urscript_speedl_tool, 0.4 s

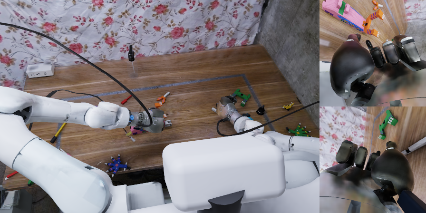R 343 994 787, 47 62 63, 71 16 -69, 32, tips 1 -150 239, 2 -191 240, 9 -149 145, 31 -152 139, 49 -153 126. L -34 915 623, -9 81 57, 98 -3 19, 21, tips -31 156 225, -30 185 221, -17 158 128, 3 162 122, 21 171 111. Camera 1060, 0 78 62, 100 0 0

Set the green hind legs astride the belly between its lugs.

speedl(in_tool([0.021, 0.042, 0.028, 0.01, 0.38, -0.25]), a=5) # right
rq_move(161) # right
set_thumb([0.000, 0.000, 0.000]) # right
set_index([0.000, 0.000, 0.000]) # right
set_middle([0.000, 0.000, 0.000]) # right
set_ring([0.000, 0.000, 0.000]) # right
set_little([0.000, 0.000, 0.000]) # right
speedl(in_tool([0.000, 0.000, 0.000, 0.00, 0.00, 0.00]), a=5) # left
rq_move(191) # left
set_thumb([0.000, 0.000, 0.000]) # left
set_index([0.000, 0.000, 0.000]) # left
set_middle([0.000, 0.000, 0.000]) # left
set_ring([0.000, 0.000, 0.000]) # left
set_little([0.000, 0.000, 0.000]) # left
